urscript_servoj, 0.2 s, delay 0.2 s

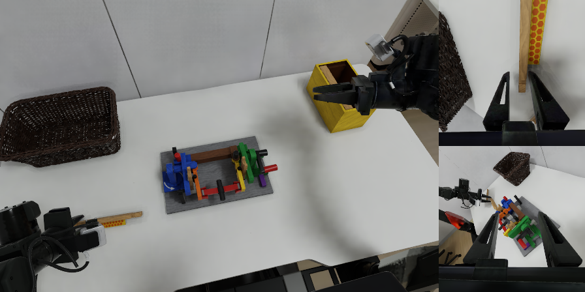R joints -9 100 -76 21 71 -7, 348 -227 270, 40 89 -22, 72 -46 -52, 49. L joints 7 89 -28 -2 -11 99, 275 329 29, 56 -14 -82, -82 5 -57, 23. Camera 43 44 671, 49 -11 -86, -22 -98 0
servoj([-0.1555, 1.7443, -1.3294, 0.3634, 1.2321, -0.1264]) # right
rq_move(117) # right
servoj([0.1177, 1.5611, -0.4841, -0.0363, -0.1861, 1.7233]) # left
rq_move(190) # left

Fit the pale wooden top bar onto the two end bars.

rq_move(115) # right
servoj([0.1111, 1.5898, -0.4663, -0.0748, -0.1885, 1.7155]) # left
rq_move(255) # left
